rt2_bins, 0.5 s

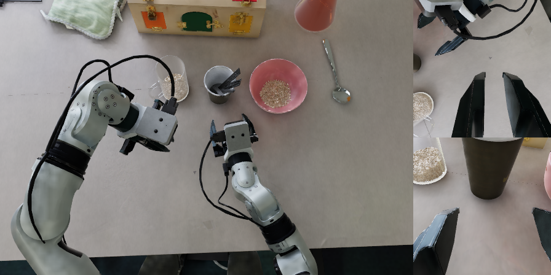R 391 -33 50, 90 22 -38, 24 -97 1, 64. L 304 87 189, -20 -54 -81, -94 34 1, 16. Camera 158 2 860, 23 2 -97, 4 -100 -1

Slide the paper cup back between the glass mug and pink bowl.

0 126 128 131 128 127 129 55 128 128 128 128 128 128 202
